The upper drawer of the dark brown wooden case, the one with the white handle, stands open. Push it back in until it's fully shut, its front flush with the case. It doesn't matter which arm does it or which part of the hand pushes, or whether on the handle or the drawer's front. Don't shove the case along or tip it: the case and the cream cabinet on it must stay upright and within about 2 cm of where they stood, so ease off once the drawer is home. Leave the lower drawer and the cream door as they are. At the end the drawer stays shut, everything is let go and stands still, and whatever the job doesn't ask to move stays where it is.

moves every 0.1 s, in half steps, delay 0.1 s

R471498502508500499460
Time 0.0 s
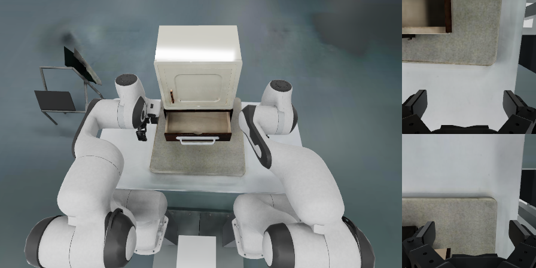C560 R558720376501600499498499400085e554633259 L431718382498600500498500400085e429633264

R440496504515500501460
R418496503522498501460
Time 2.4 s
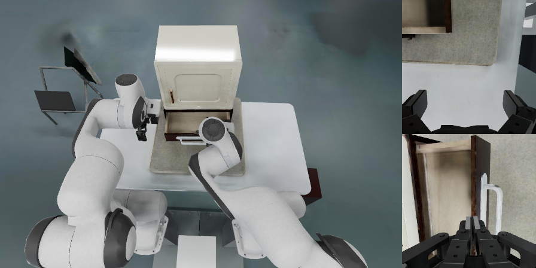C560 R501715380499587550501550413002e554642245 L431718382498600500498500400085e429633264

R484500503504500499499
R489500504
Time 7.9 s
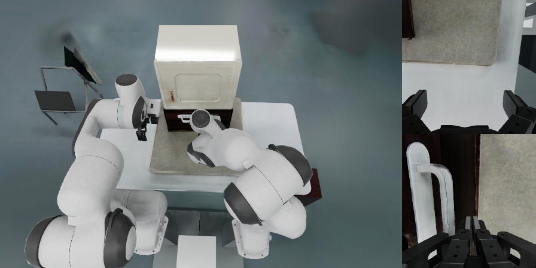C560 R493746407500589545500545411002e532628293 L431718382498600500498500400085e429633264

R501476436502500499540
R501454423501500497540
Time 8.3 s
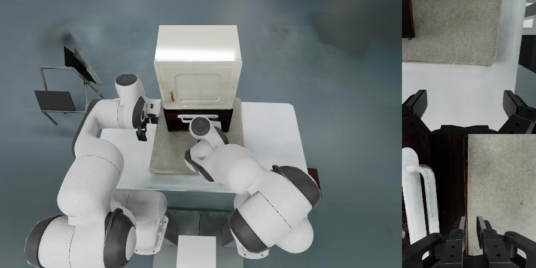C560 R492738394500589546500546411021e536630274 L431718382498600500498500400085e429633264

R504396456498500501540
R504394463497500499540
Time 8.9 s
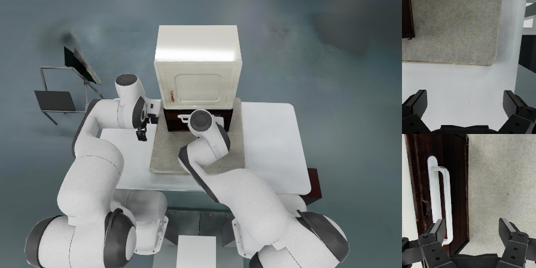C560 R493720387500589545500545411071e544636256 L431718382498600500498500400085e429633264

R498496501500500500514
R499500498500500500506
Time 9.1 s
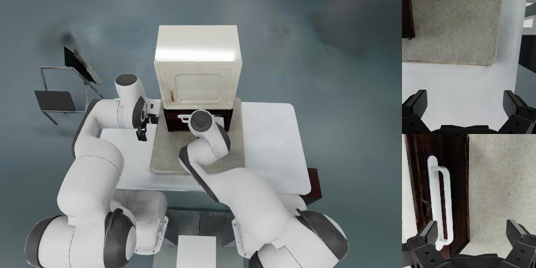C560 R493719387500589545500545411085e544635257 L431718382498600500498500400085e429633264

hold
hold
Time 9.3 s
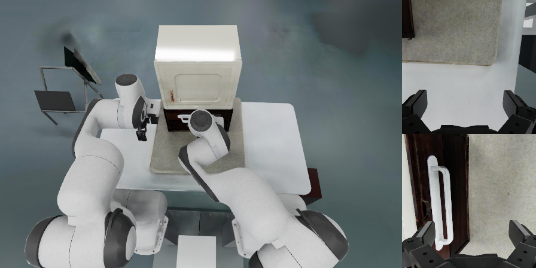C560 R493719387500589546500546411085e544635257 L431718382498600500498500400085e429633264

hold
hold
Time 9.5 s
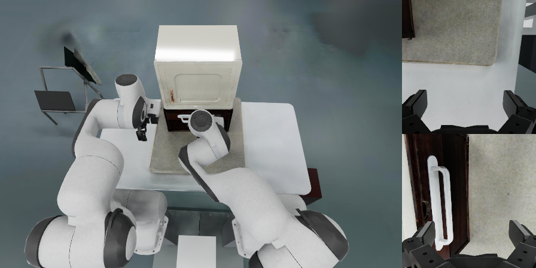C560 R493719387500589546500546411085e544635257 L431718382498600500498500400085e429633264

hold
hold
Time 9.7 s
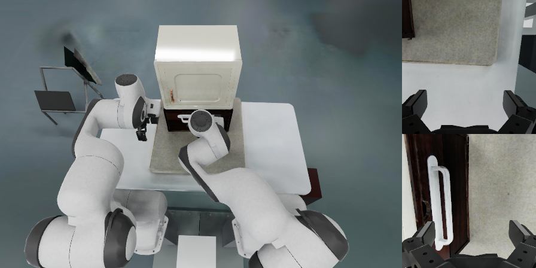C560 R493719387500589546500546411085e544635257 L431718382498600500498500400085e429633264

hold
hold
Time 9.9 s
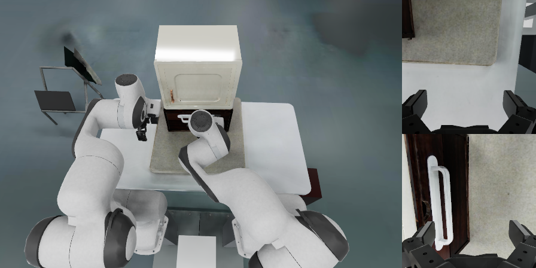C560 R493719387500589546500546411085e544636257 L431718382498600500498500400085e429633264

hold
hold
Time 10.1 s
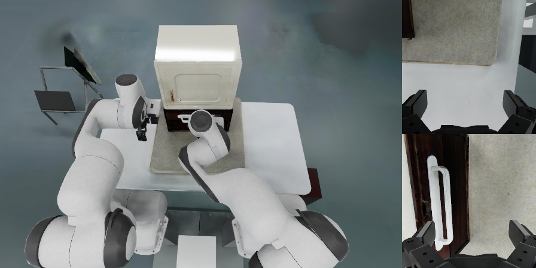C560 R493719387500589546500546411085e544636257 L431718382498600500498500400085e429633264

hold
hold
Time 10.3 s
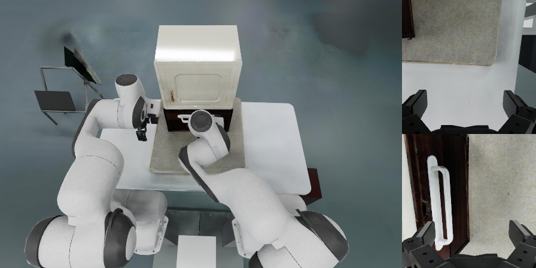C560 R493719387500589546500546411085e544636257 L431718382498600500498500400085e429633264

done
